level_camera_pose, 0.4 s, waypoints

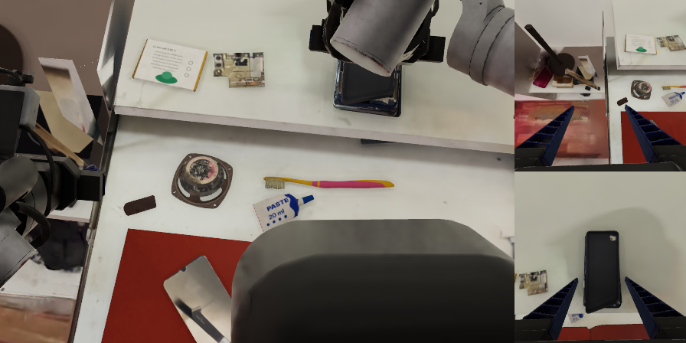R 144 894 629, 5 87 50, 99 0 -11, 90. L -249 917 480, 6 74 67, 100 0 -9, 98. Camera 1071, 0 89 46, 100 0 0
R536723407505587550599500489090 L438729370506574567600500491098

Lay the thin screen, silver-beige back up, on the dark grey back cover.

R513723376492587549599500516090
